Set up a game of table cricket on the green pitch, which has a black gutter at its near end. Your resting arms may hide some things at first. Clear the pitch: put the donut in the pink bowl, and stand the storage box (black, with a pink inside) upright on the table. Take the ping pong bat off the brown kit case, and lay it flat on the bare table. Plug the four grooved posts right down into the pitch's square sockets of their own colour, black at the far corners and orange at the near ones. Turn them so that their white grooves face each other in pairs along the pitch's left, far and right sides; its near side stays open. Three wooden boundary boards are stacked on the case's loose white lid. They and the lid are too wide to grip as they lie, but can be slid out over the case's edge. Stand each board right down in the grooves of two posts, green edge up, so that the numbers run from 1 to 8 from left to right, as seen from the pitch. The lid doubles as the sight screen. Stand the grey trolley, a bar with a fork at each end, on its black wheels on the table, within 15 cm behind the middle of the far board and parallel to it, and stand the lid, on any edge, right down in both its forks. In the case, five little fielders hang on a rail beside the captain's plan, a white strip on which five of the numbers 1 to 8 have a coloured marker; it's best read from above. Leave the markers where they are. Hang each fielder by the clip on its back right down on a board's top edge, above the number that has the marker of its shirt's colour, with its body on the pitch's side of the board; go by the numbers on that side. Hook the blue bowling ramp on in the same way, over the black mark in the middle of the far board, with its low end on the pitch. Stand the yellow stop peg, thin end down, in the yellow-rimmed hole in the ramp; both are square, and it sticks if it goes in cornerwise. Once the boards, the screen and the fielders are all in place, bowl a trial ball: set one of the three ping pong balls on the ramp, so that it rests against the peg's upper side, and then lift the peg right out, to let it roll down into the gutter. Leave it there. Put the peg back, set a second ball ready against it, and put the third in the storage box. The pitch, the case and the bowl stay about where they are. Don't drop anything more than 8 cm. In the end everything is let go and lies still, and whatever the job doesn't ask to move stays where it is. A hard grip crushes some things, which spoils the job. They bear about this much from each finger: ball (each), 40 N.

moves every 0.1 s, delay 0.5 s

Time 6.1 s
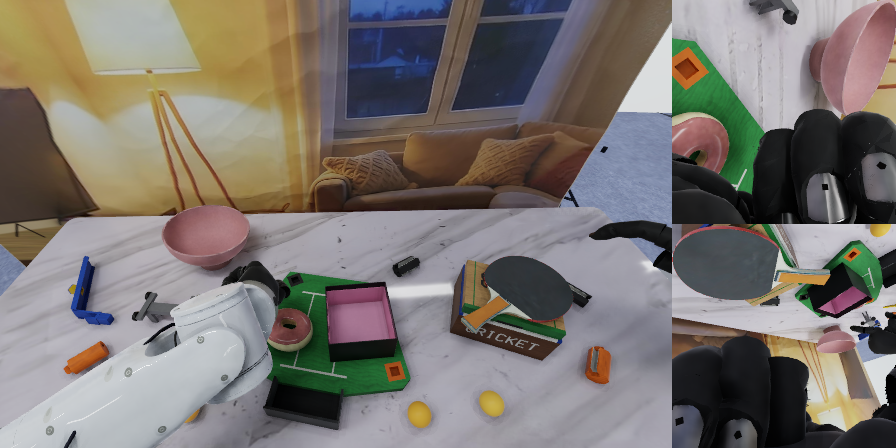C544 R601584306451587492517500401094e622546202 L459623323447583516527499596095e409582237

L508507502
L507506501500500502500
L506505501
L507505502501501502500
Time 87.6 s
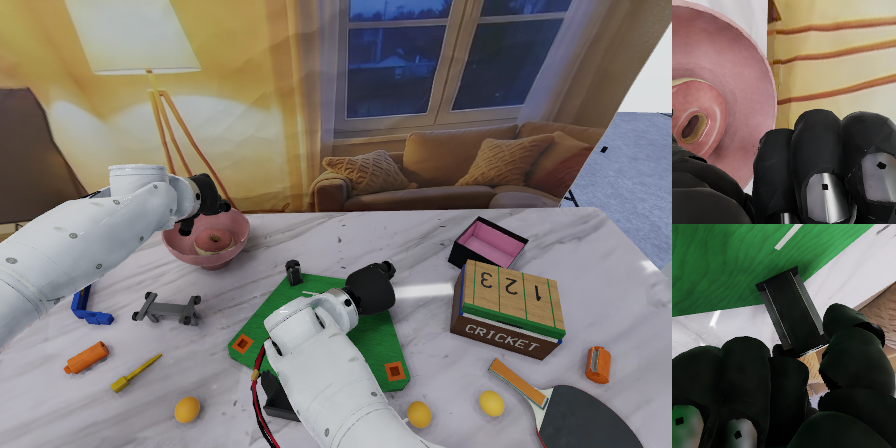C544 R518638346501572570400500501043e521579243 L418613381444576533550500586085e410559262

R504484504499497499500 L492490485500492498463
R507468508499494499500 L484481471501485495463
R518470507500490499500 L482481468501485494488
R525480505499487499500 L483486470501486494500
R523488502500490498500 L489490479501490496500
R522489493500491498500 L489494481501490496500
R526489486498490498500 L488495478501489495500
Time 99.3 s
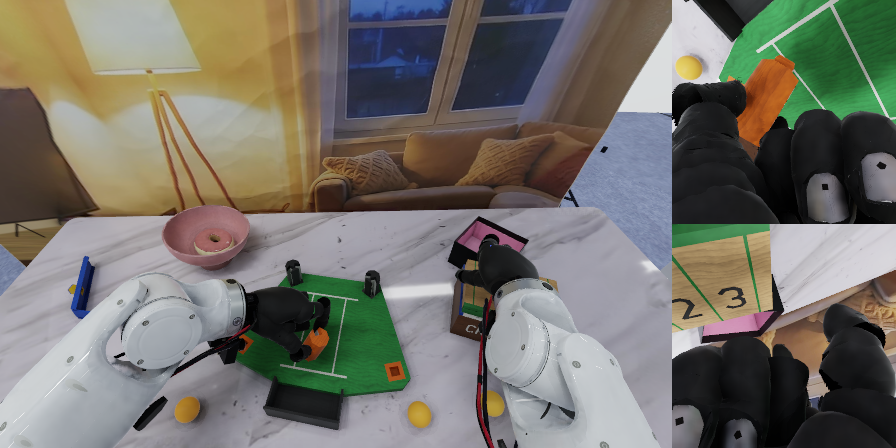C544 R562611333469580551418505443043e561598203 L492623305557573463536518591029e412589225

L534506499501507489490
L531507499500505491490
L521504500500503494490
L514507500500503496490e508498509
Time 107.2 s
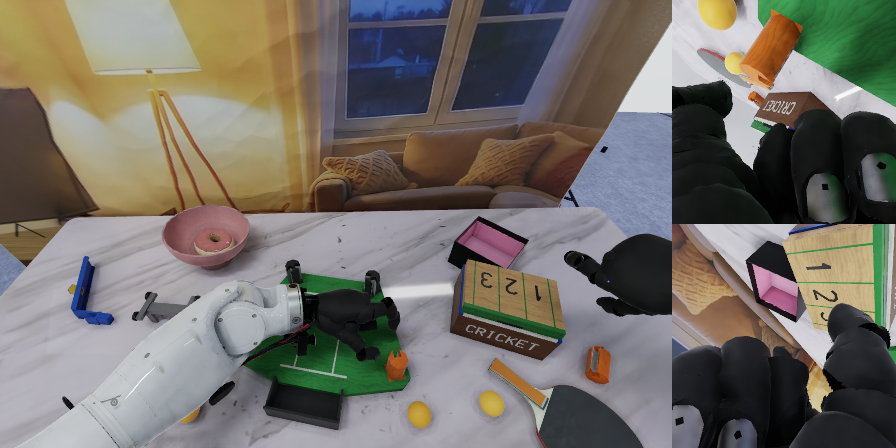C544 R599595313515592537528532410047e610566190 L518627308570550449559500581042e423585243

R522522489499487487500
R518528490498489489500
R516534491498491490500 Le496497503
R513533491498492492500 Le496496503
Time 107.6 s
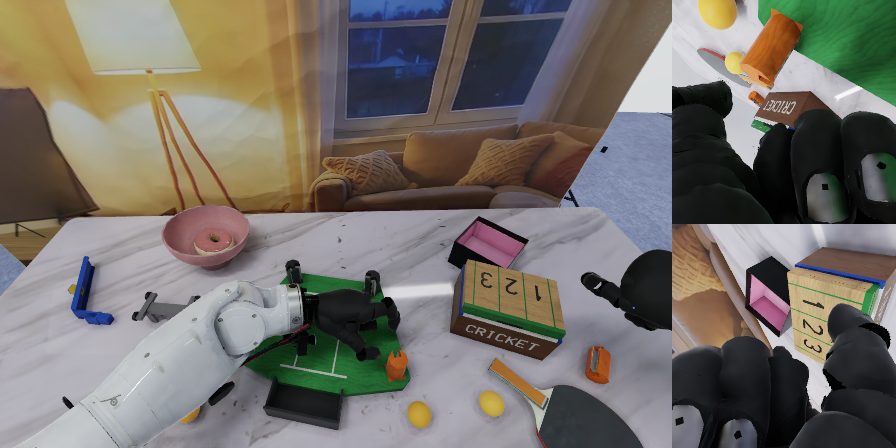C544 R607601309524588540552523417047e616556190 L518627308570550449559500581042e423585243

R511534492498493494500
R511536493499493494500
R510535493499494493500
R507524495498496495500
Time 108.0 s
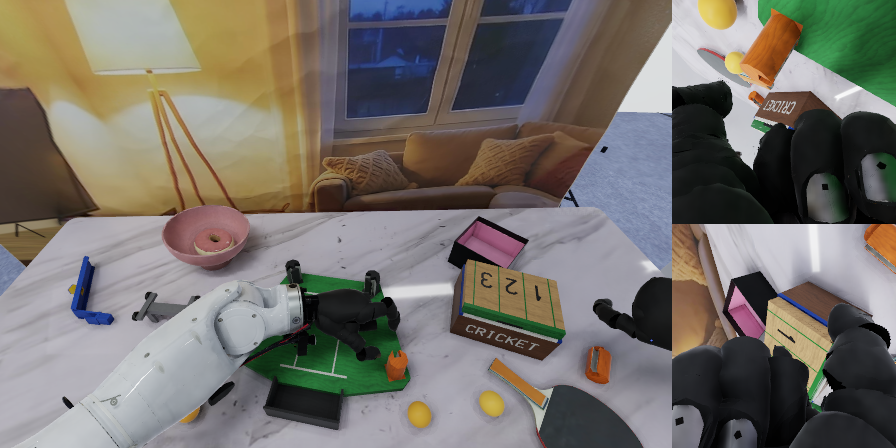C544 R615610306532583545568512428047e620548192 L518627308570550449559500581042e423585243

R504519498499497498500e501500510
R504518500500498498500
R504519498499498498500
R502514499
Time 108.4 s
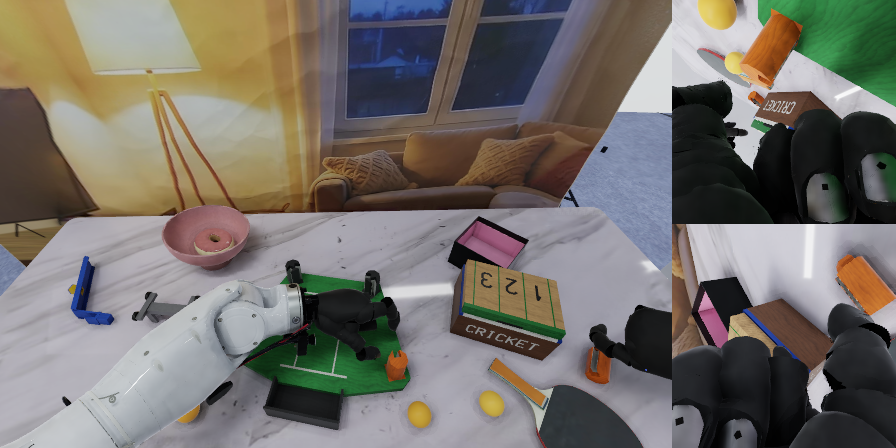C544 R619624304536580547576505435047e621545197 L518627308570550449559500581042e422584244

R501511500500499499500
R501509500
R500508499
R501508499500499500500
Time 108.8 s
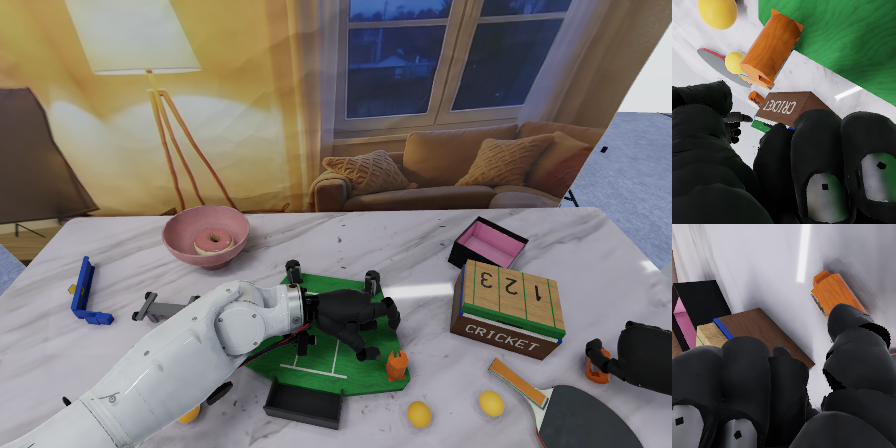C544 R621631303537580548578501438047e621546200 L518627308570550449559500581042e422584244

R500509499
R501508500500499499500 Le496496503
R500505499 Le496496503
R499502500
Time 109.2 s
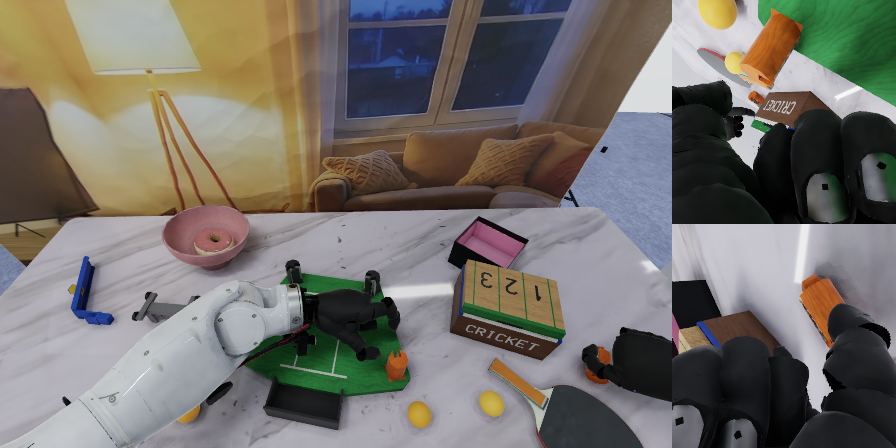C544 R621635303538579548579500439047e620550201 L518627308570550449559500581042e422584244

hold
hold
R500502499
R500502499
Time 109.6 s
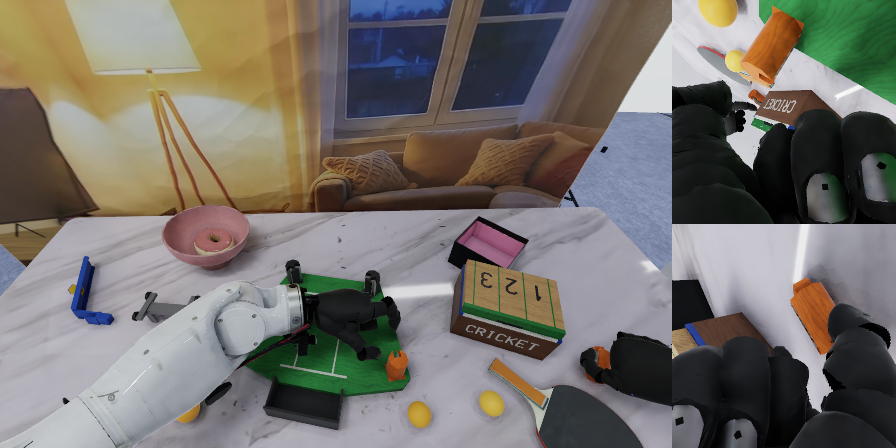C544 R622637302538579549580499440047e620551202 L518627308570550449559500581042e421584244

hold
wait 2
R498508500
R498513500
R497514500
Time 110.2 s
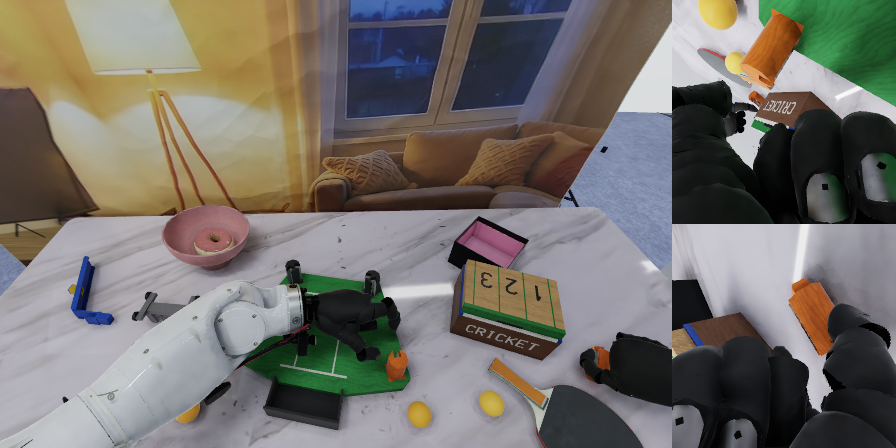C544 R622638302538579549580499440047e619552202 L518627308570550449559500581042e421583244

R499507501501501501500
R499505501
R499506501
R499508501
R499507501
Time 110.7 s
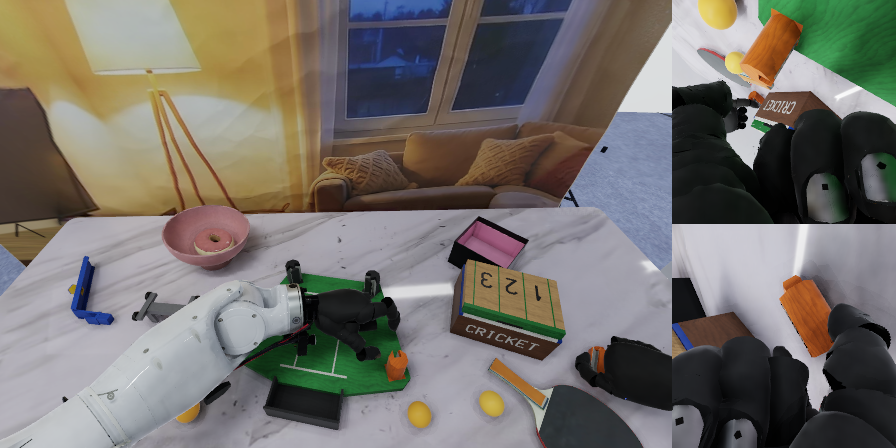C544 R621642302538579549580499440047e618555202 L518627308570550449559500581042e421583245

R499507500
R499507500
R499504500
hold
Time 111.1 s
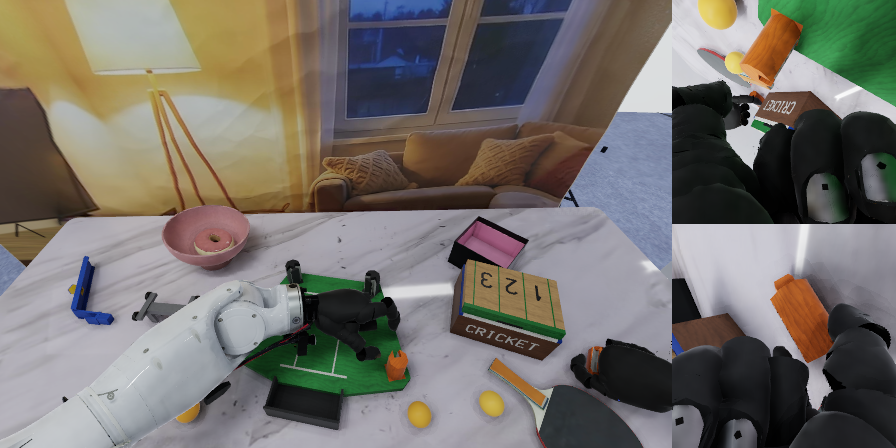C544 R621644302537579549580500440047e617557203 L518627308570550449559500581042e421583245

hold
hold
R500500501500500501460
R500500501500500501460
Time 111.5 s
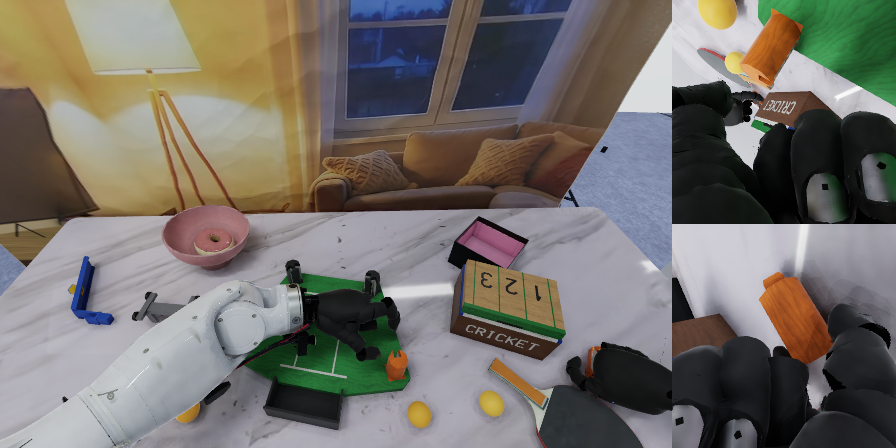C544 R620647302537579549580500439047e616559203 L518627308570550449559500581042e421583245

R500500500500500500475
R500500500500500500475
R500500500500500500475
hold
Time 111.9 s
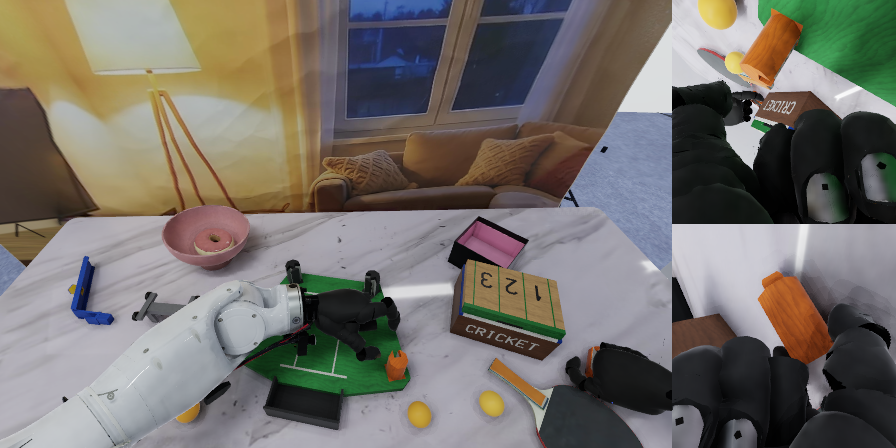C544 R620647303537579549580500440029e616560203 L518627308570550449559500581042e421583245

hold
hold
hold
R499486500 L485496501499496500500
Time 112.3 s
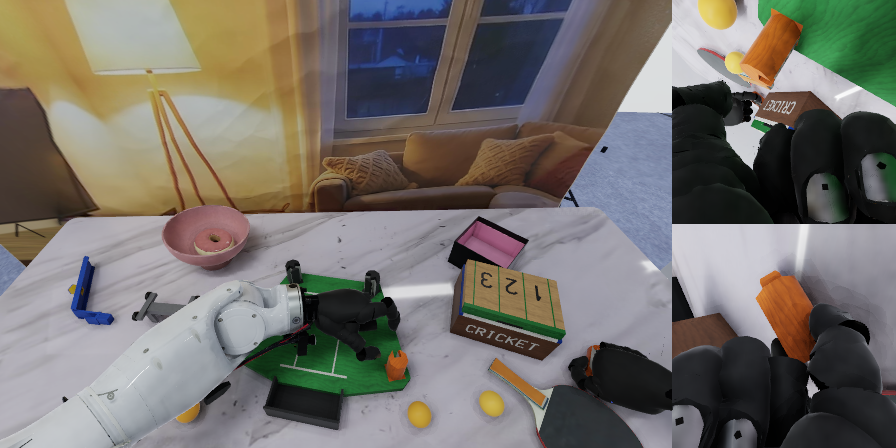C544 R620647303537579549580500440029e617558203 L518627308570550449559500581042e419583243

R497472500499501501490 L471493503499492500500
R496464501 L463494502499491501500
R496477500 L476495500499494501500
R492479500500500502490 L477495500499494501500
R487474501499502505490 L471492501499492501500
R486468503499502504490 L463493502498491502500
R490479501 L476495500499495501500
R489480500499501502490 L477495500500495502500
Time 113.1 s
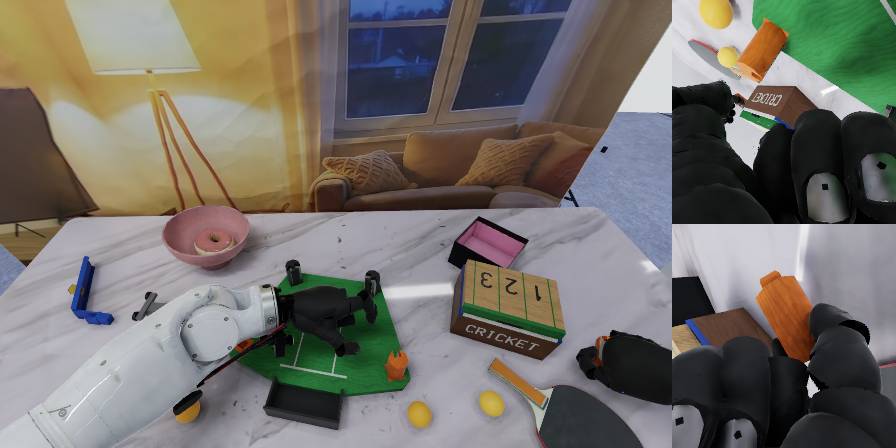C544 R619637303536580548579501438029e620552201 L508624309574550456550502586042e412582239

R487474500499502504490 L471493501499492502500
R484468503500502504490e500495490 L463492503499491503500
R490479502500502503490e500499493 L476495501500495502500
R487480501499501504490 L477494501500495502500
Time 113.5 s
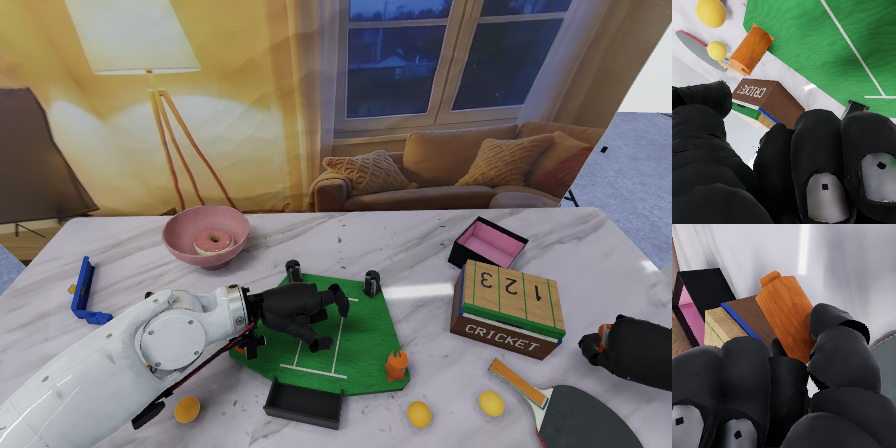C544 R614625304533582547577505436029e622544199 L495621310578551463540504591042e402580233

R483476502498503506490 L471492501499493503500
R479470506500503506490 L463492502500492504500
R486480504501502504490 L476495501500495502500
R481486505500502506490 L477495501500495503500
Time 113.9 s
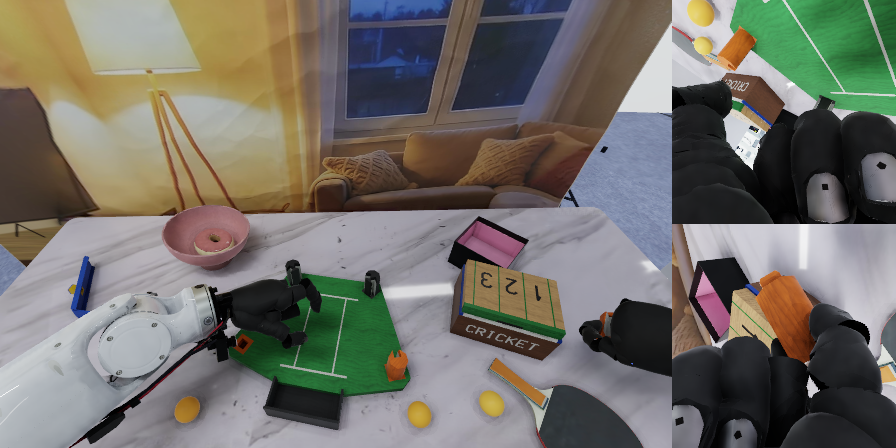C544 R609615305530584544574508434029e622542196 L484618312579553471531506595042e394576227

R472489505498504508490 L471493501500493504500
R466488506497504509490 L464491503500492505500
R476492504498502506490 L476495501500496503500
R477496505498502506490 L477494501500496503500
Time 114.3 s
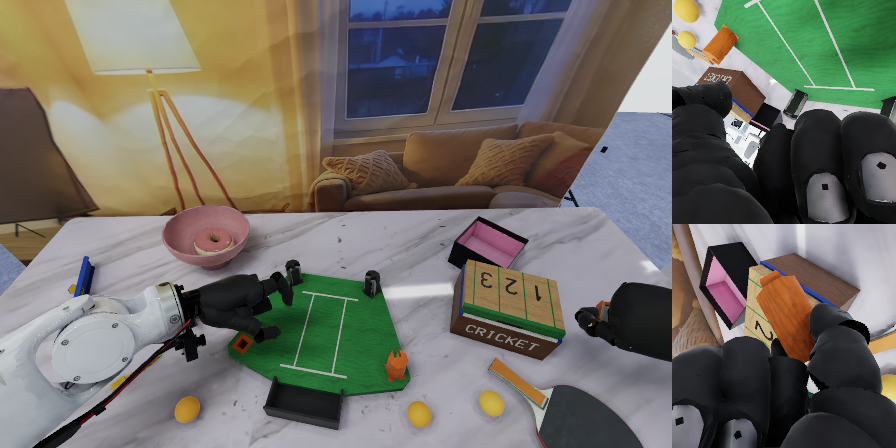C544 R603608306526587541571511431029e621544194 L473616313580556478522507597042e389571223

R470499506497504508490 L471493501500494505500
R465499506497504509490 L464491503501493506500
R476499503498502506490 L477494501500496504500
R476502503498502505490 L476495501500496504500
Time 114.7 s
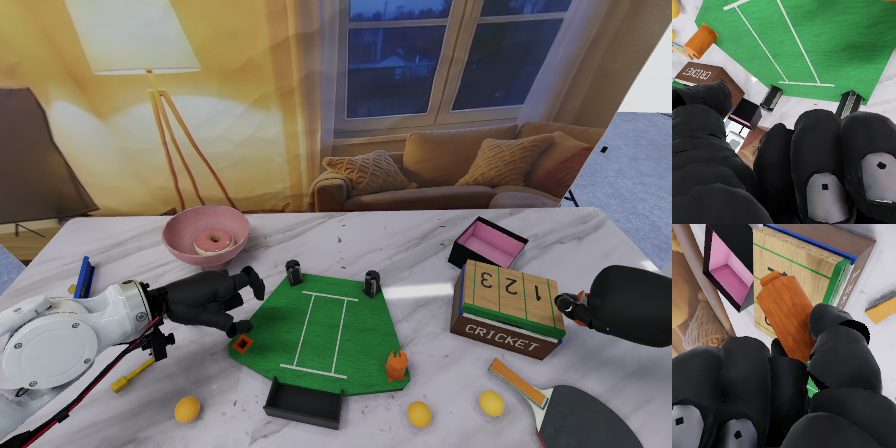C544 R593603308518591537565517426029e621545196 L461612314578561485512508599042e382564219

R469503505497504508490 L471493501500495505500
R464504505496503509490 L464492502501494507500
R476502504498501506490 L477495501501497504500
R475503505498501506490 L477495501500497504500
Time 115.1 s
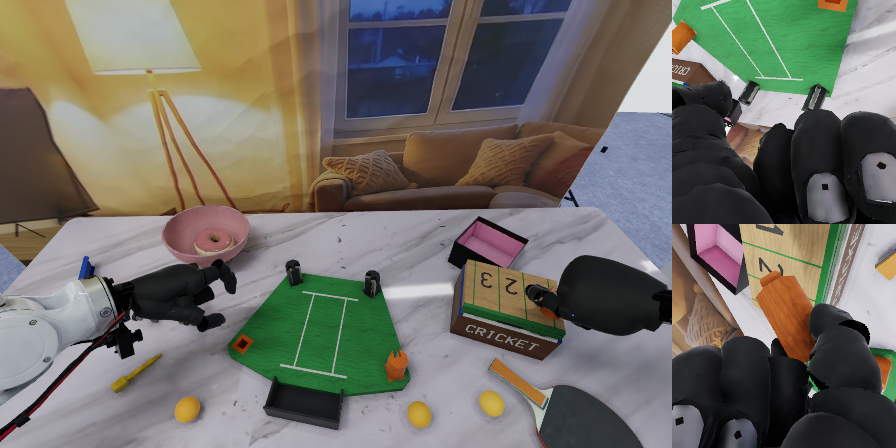C544 R582602310509594533558522422029e622544200 L449609315575565492503509600042e378557216

R470506506497503508490 L470493502500496506500
R464507506497503510490 L464491503501495508500
R475503504498502506490 L477495501500497505500
R475504504498502506490 L477496501500498505500
